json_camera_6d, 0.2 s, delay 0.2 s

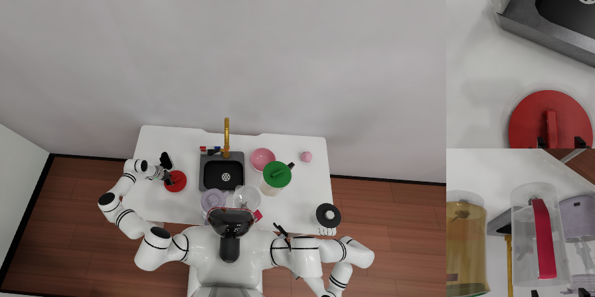R 215 367 1060, -57 -60 56, -81 53 -25, 51. L -291 172 1319, 23 30 93, 43 82 -37, 40. Camera 1345, 0 -42 -91
{"right": {"position": [0.215, 0.367, 1.060], "rotation": [0.143, 0.597, 0.789, -0.812, 0.527, -0.252], "gripper": 0.051}, "left": {"position": [-0.291, 0.172, 1.319], "rotation": [0.870, -0.488, -0.063, 0.433, 0.820, -0.375], "gripper": 0.040}}

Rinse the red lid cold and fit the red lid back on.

{"right": {"position": [0.215, 0.367, 1.060], "rotation": [0.143, 0.596, 0.790, -0.812, 0.527, -0.251], "gripper": 0.052}, "left": {"position": [-0.285, 0.178, 1.338], "rotation": [0.873, -0.484, -0.064, 0.429, 0.822, -0.374], "gripper": 0.040}}
